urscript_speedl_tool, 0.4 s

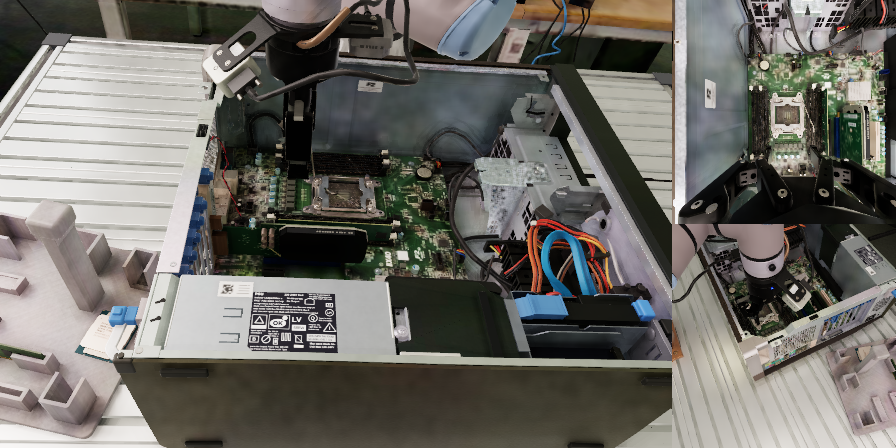R -13 399 481, 0 100 -1, 1 -1 -100, 64. Camera 492, 6 73 68, 100 -8 0

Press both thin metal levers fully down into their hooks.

speedl(in_tool([0.046, -0.001, 0.004, 0.00, 0.00, 0.00]), a=5)
rq_move(69)
